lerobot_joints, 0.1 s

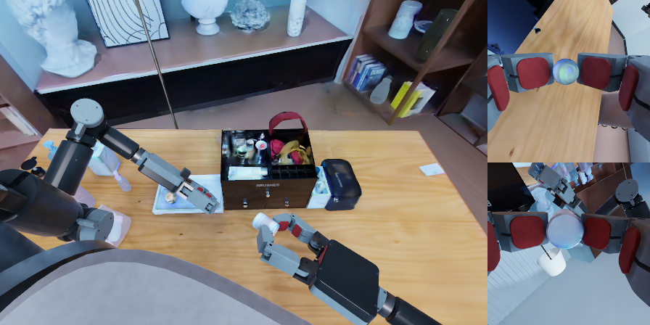R joints -104 92 -126 108 73 -48 -50, 295 103 265, 16 99 0, -84 14 52, 5. L joints -98 -76 75 -100 -69 107 20, 337 257 129, 10 -80 -59, -52 -55 65, 0. Torso joints 118. Base. Head 27 52. Camera 73 36 790, 55 28 -79, 45 -90 -1
{"right_j1.pos": -104.4, "right_j2.pos": 92.5, "right_j3.pos": -125.5, "right_j4.pos": 108.1, "right_j5.pos": 72.7, "right_j6.pos": -48.0, "right_j7.pos": -49.8, "right_grip.pos": 4, "left_j1.pos": -97.7, "left_j2.pos": -76.1, "left_j3.pos": 75.2, "left_j4.pos": -100.2, "left_j5.pos": -69.1, "left_j6.pos": 106.6, "left_j7.pos": 19.5, "left_grip.pos": 0, "t1.pos": 117.9, "forward.pos": 0.0, "left.pos": 0.0, "turn_left.pos": 0.0, "pan.pos": 26.7, "tilt.pos": 51.6}

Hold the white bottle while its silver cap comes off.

{"right_j1.pos": -104.4, "right_j2.pos": 92.5, "right_j3.pos": -125.5, "right_j4.pos": 108.1, "right_j5.pos": 72.7, "right_j6.pos": -48.0, "right_j7.pos": -49.8, "right_grip.pos": 0, "left_j1.pos": -98.2, "left_j2.pos": -69.5, "left_j3.pos": 85.6, "left_j4.pos": -102.3, "left_j5.pos": -63.9, "left_j6.pos": 101.2, "left_j7.pos": 28.2, "left_grip.pos": 0, "t1.pos": 117.9, "forward.pos": 0.0, "left.pos": 0.0, "turn_left.pos": 0.0, "pan.pos": 26.6, "tilt.pos": 51.6}
